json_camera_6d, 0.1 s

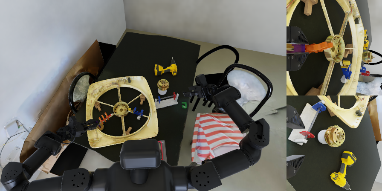R 320 -33 1207, -45 -4 89, 76 -54 36, 58. L -336 196 1191, 67 -19 72, 65 62 -44, 18. Camera 1185, -2 -57 -82
{"right": {"position": [0.320, -0.033, 1.207], "rotation": [-0.471, -0.840, -0.271, 0.761, -0.542, 0.358], "gripper": 0.058}, "left": {"position": [-0.336, 0.196, 1.191], "rotation": [0.367, -0.761, -0.535, 0.650, 0.622, -0.437], "gripper": 0.018}}

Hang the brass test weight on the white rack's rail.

{"right": {"position": [0.319, -0.032, 1.207], "rotation": [-0.470, -0.840, -0.272, 0.761, -0.542, 0.358], "gripper": 0.060}, "left": {"position": [-0.336, 0.193, 1.186], "rotation": [0.367, -0.760, -0.537, 0.649, 0.622, -0.437], "gripper": 0.000}}
